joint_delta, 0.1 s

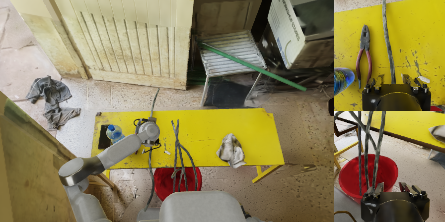R joints -75 27 -29 94 37 18 14, 264 -233 476, 65 41 -64, 55 -83 3, 39. L joints 2 -59 51 -84 -132 41 -72, 518 123 609, 17 5 -98, -13 -99 -7, 44. Camera 40 20 1912, 47 0 -88, -3 -100 -2

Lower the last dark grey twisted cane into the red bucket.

R541403515542532460384505 L435414526640389491434501
